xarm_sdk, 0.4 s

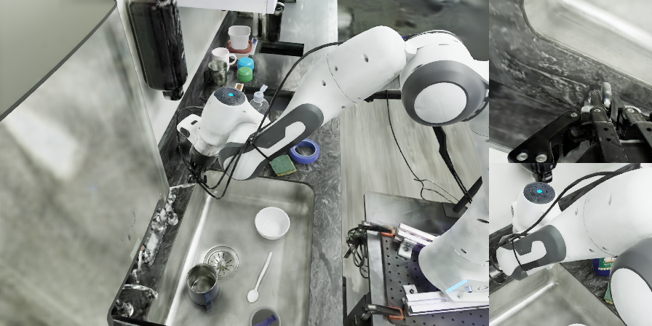R 748 -96 242, 37 1 -93, -39 91 -15, 13. Camera 474 472 992, 13 -65 -74, -98 -19 0
arm.set_servo_cartesian([748.0, -95.9, 242.0, -170.8, 19.9, -153.5])
arm.set_gripper_position(126)

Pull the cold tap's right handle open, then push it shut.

arm.set_servo_cartesian([737.3, -54.8, 242.2, -177.9, 22.0, -173.7])
arm.set_gripper_position(0)
